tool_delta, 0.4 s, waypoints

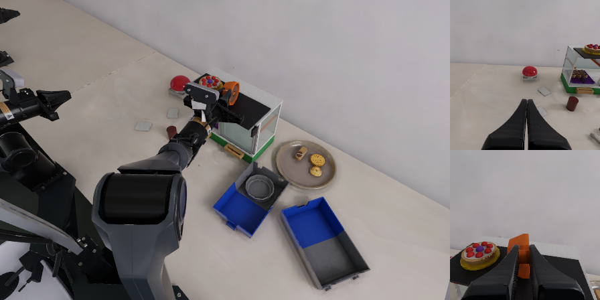R 1 428 539, 44 0 90, 90 0 -44, 12. L -459 456 566, 60 23 77, 79 1 -62, 0. Camera 698, 0 78 63, 100 0 0

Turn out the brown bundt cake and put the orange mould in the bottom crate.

R496530499502500557488 L500500500500500500500
